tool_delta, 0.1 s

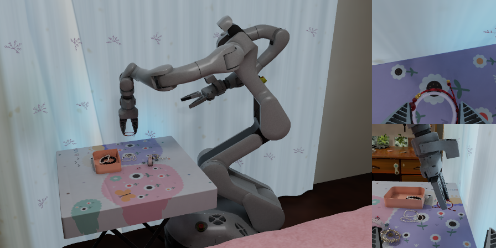R 3 600 1988, -88 34 -32, -35 -2 94, 119. L -315 745 1915, -5 94 32, 99 0 17, 54. Base. Camera 844, 0 34 94, 100 0 0

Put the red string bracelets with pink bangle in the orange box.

R500500500500500500500 L487493497500499499489 B500500500
